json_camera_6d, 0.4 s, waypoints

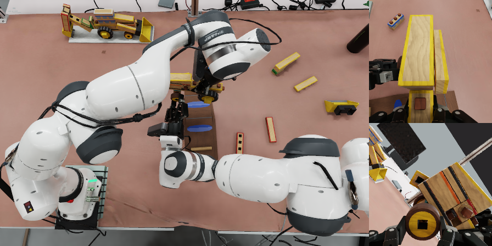R -28 -102 915, 8 -96 27, 59 -18 -79, 51. L 42 -148 888, -49 21 84, 8 -95 29, 32. Camera 1057, -3 -31 -95
{"right": {"position": [-0.028, -0.102, 0.915], "rotation": [-0.807, -0.217, -0.549, 0.585, -0.176, -0.791], "gripper": 0.051}, "left": {"position": [0.042, -0.148, 0.888], "rotation": [-0.865, -0.213, -0.455, 0.083, -0.954, 0.289], "gripper": 0.032}}

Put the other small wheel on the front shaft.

{"right": {"position": [-0.028, -0.109, 0.917], "rotation": [-0.809, -0.219, -0.546, 0.583, -0.178, -0.793], "gripper": 0.011}, "left": {"position": [0.042, -0.148, 0.888], "rotation": [-0.865, -0.211, -0.456, 0.082, -0.955, 0.287], "gripper": 0.000}}
